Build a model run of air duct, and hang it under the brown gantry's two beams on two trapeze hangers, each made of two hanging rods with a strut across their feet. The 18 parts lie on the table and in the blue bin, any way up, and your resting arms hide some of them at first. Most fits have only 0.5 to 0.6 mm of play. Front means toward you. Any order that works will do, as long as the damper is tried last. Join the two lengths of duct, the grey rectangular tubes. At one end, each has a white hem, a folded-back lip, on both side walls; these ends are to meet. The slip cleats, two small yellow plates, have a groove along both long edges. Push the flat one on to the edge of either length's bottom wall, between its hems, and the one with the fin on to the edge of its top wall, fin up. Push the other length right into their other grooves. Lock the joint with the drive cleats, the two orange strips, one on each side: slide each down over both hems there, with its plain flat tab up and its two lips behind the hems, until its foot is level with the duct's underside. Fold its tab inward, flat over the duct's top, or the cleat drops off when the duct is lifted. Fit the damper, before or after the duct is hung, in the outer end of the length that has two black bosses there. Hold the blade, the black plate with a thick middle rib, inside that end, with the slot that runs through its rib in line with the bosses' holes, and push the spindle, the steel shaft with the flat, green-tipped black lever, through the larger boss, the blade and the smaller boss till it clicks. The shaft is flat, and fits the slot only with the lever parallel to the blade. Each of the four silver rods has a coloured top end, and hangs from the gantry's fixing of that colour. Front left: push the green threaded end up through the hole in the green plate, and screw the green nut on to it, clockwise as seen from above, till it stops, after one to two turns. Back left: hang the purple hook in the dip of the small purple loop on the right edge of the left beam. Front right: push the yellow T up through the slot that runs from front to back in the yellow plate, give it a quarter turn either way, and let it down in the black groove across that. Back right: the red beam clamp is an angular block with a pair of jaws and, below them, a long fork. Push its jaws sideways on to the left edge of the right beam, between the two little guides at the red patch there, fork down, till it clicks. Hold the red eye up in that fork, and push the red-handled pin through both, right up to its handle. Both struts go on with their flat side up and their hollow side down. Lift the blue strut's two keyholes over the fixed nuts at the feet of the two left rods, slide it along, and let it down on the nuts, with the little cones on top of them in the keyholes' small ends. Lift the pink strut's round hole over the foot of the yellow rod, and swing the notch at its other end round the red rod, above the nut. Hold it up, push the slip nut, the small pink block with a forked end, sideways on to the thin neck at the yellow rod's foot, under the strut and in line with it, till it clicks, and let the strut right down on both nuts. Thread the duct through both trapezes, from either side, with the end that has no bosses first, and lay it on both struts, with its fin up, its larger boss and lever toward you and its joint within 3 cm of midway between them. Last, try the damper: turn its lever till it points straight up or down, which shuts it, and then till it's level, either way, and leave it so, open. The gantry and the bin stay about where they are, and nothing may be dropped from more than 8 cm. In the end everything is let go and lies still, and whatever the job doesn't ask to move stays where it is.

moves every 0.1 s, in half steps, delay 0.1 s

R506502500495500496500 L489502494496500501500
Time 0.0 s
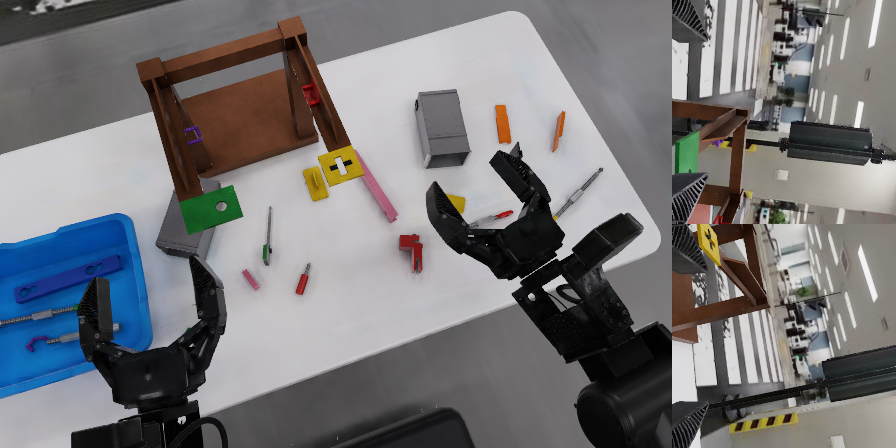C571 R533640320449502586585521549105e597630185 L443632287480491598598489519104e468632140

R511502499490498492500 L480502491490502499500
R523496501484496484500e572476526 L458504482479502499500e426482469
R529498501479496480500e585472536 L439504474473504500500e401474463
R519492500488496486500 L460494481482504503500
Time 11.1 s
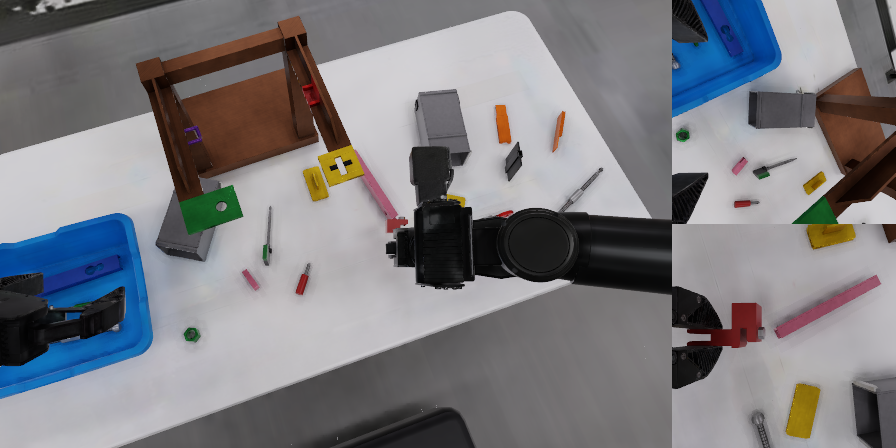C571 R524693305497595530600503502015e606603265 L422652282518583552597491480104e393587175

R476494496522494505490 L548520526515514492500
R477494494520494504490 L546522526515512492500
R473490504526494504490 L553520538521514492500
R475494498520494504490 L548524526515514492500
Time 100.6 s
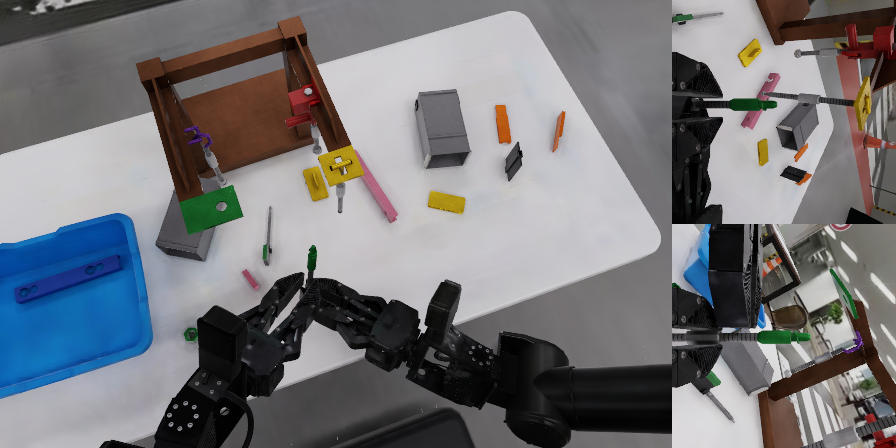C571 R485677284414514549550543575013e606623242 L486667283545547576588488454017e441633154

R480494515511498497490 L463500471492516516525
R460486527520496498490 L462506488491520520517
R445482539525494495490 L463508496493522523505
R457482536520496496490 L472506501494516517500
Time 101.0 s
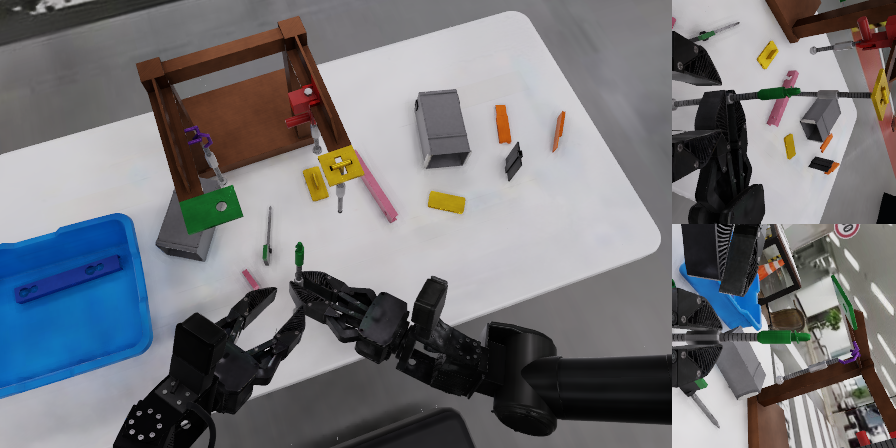C571 R479676288413511548548534581013e602624244 L479668278548557567583496444041e431629154

R458482537520496498490 L475510500493514515500
R450484538525494495490 L472512497492518518500
R450480538524496497490 L470510501494518519500
R451480541524496497490 L471510499494518519500
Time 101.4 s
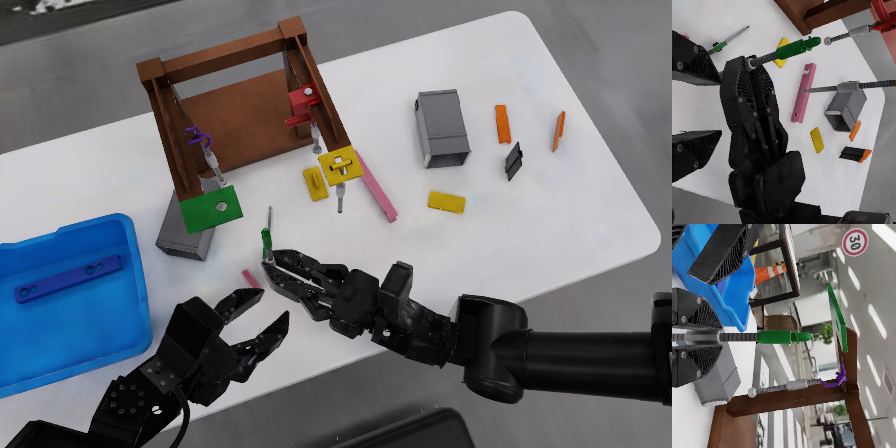C571 R469673295411506546546519587013e594625248 L474670277549566557575502434041e421625161

R446480541527494496490 L466516495491520520500
R459480535520496498490 L471512499494516517500
R473486525513498498490e470506501 L468512500494518519500
R477492518513498498490e473506500 L464516494490524524500
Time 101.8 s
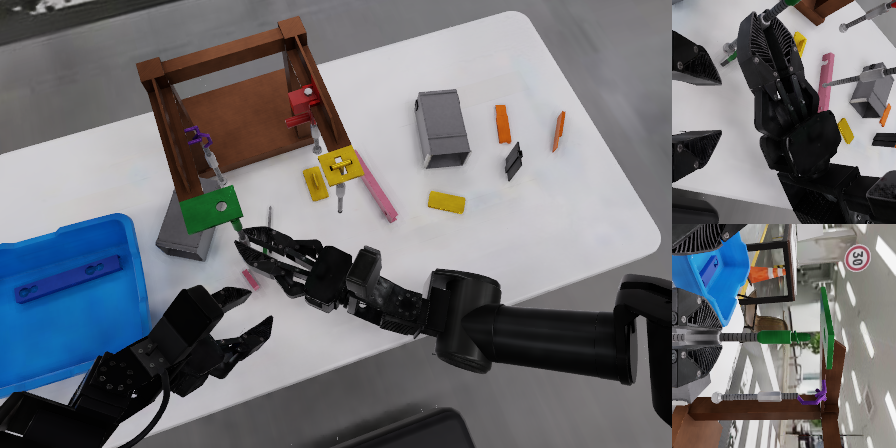C571 R460670302410502543543504590013e585626251 L469673276547575547565507424041e413619169

R485494514506500500490 L454516500489526526500
R494496506 L459518497489526526500
L456518498489526526500
L459516497489528526500
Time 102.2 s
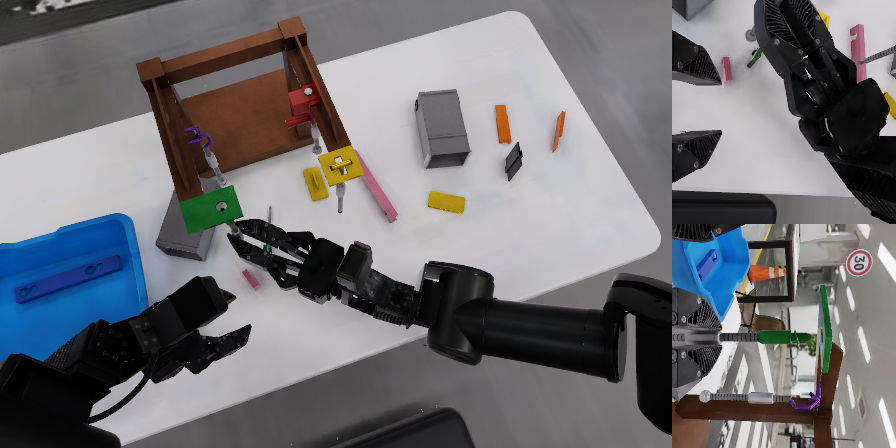C571 R458669304409500542542500591013e582626252 L460677274539586532547511413041e406612178

L454516498489526528500
L457518496489526526500
L457518496489526526500
L455518496489526526500
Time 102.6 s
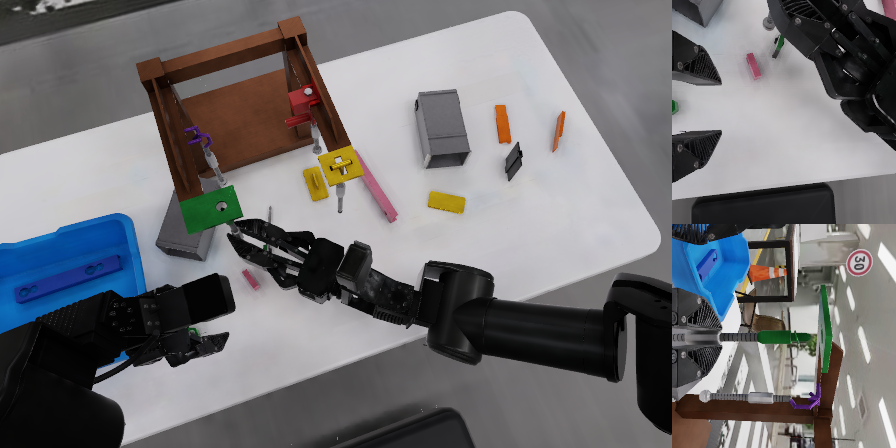C571 R458669304409500542542500591013e582626252 L452681273527595518526511404041e403607186

L459516497490526524500
L463514498491522522500
L473510500492514516500
L479508499494512513500
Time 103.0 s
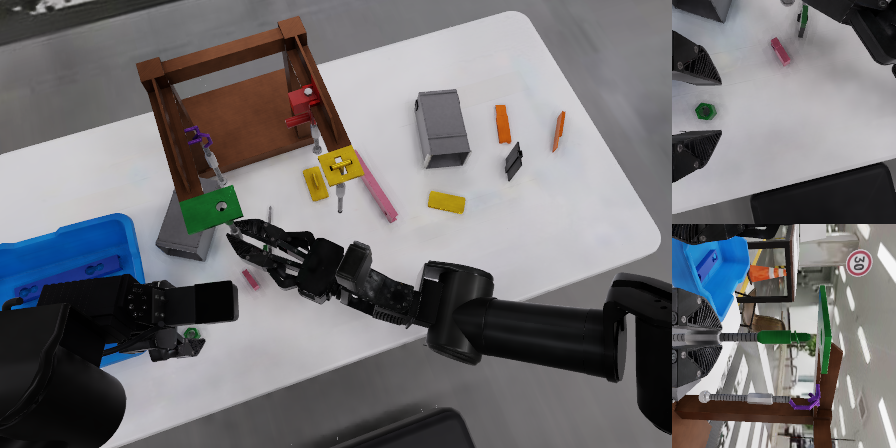C571 R458669304409500542542500591013e582626252 L444684272513599507508506401041e403604192

L479506499496512511500
L481506500496510511500
L484504499495508509500
L487504500498508508500
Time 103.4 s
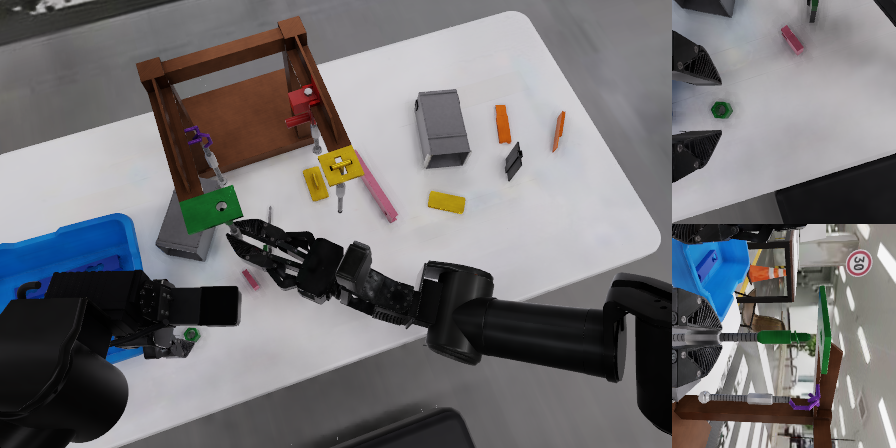C571 R458669304409500542542500591013e582626252 L441686272506600503500503400041e403603195

L483504501497508510500
L486504498495510509500
L489502501498506506500
L493500502
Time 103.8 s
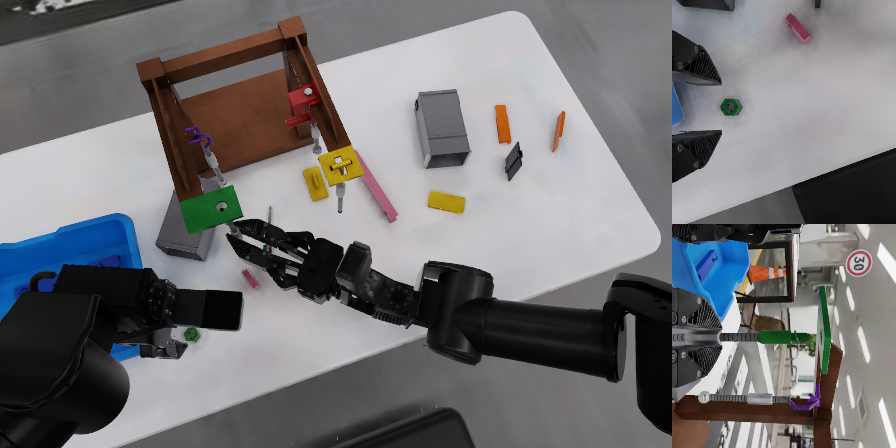C571 R458669304409500542542500591013e582626252 L438687271500600500493500400041e403602197

hold
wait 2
L497508501
L497516501
L500538500
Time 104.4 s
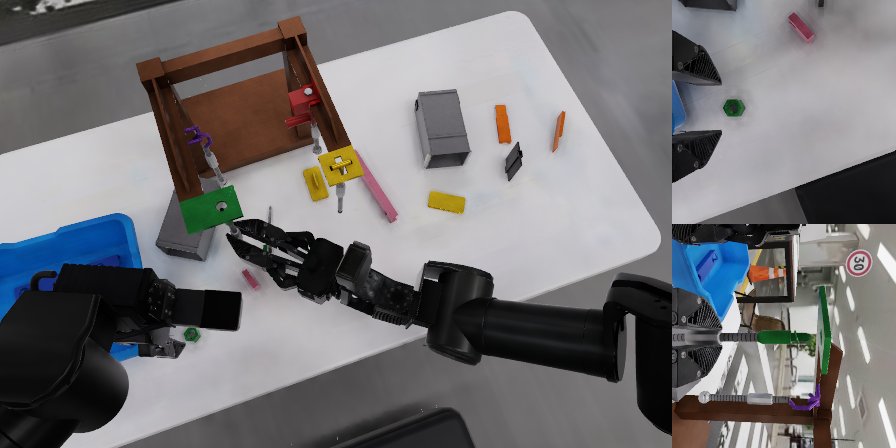C571 R458669304409500542542500591013e582626252 L437688272499600500493500400041e403602197

L498554499
L497540495
L497534497
L500534500
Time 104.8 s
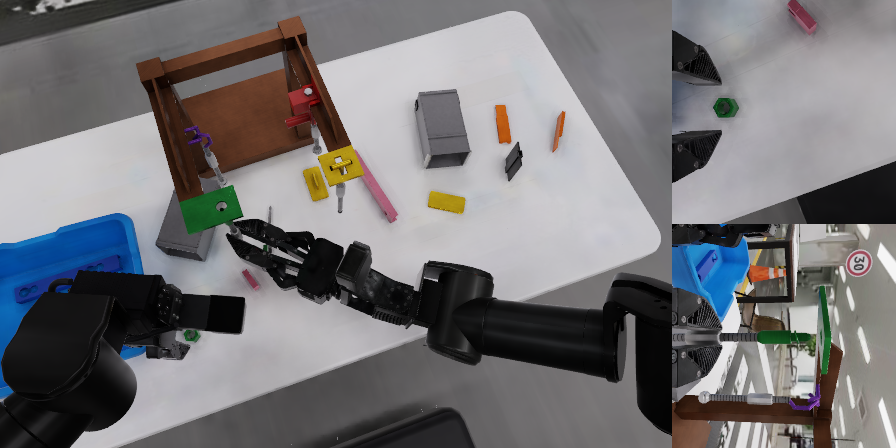C571 R458669304409500542542500591013e582626252 L437696272499600501493500400041e405605198

L499536496
L501524498
L501520498
L501518498
